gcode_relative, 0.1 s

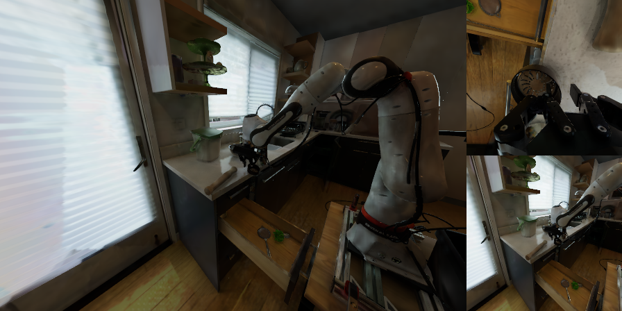R 625 1 30, 13 -17 -98, 97 22 9, 38. Camera 159 659 413, 63 -69 -36, -74 -68 1

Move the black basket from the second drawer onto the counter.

G91 G1 X-0.6 Y0.0 Z0.0 A0.0 B0.0 C0.0 S0.3
